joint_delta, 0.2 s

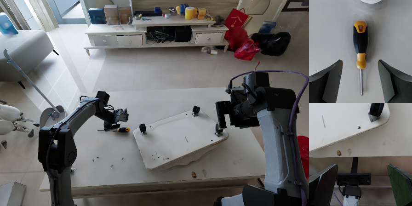R joints -11 86 109 -87 -4 -10, 273 -357 296, 44 -1 -90, -1 -100 1, 87. L joints -11 125 107 -60 29 83, 451 172 76, 9 -51 -86, -99 8 -15, 63. Camera -47 -39 800, 68 -2 -73, -5 -100 -1

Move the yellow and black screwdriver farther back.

L487504464548494485499
